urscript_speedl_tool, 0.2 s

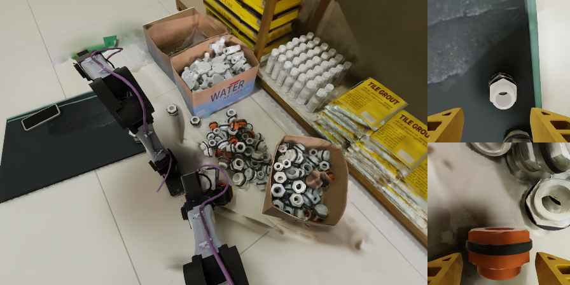R 34 747 184, 47 75 46, 86 -50 -8, 55. L -386 647 530, -5 98 20, 98 1 22, 47. Camera 784, 1 89 47, 100 -1 0

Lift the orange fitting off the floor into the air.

speedl(in_tool([0.002, 0.001, -0.001, 0.01, -0.01, 0.00]), a=5) # right
rq_move(106) # right
speedl(in_tool([0.000, 0.000, 0.000, 0.00, 0.00, 0.00]), a=5) # left
rq_move(125) # left
